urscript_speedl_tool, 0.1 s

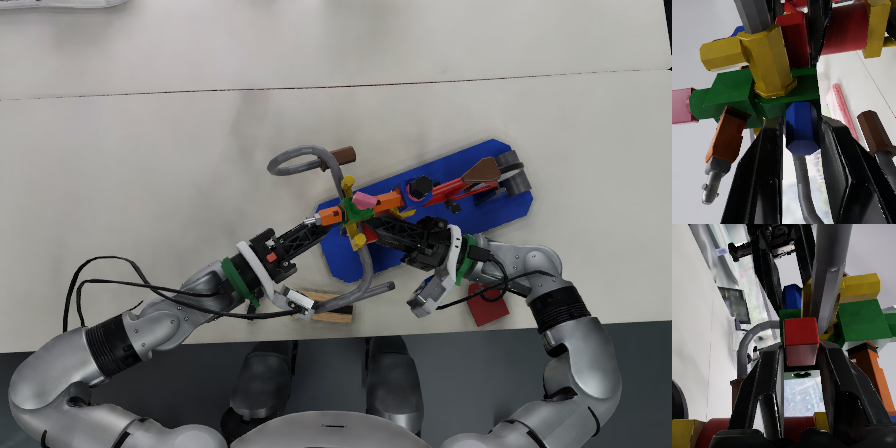R 34 688 100, -94 -19 27, 22 -97 8, 16. L -21 677 102, 83 13 55, -24 96 13, 16. Camera 862, -1 99 15, 100 1 0

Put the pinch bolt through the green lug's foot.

speedl(in_tool([0.000, 0.000, 0.000, 0.00, 0.00, 0.00]), a=5) # right
rq_move(255) # right
speedl(in_tool([0.004, 0.001, -0.003, 0.07, 0.01, 0.21]), a=5) # left
rq_move(255) # left
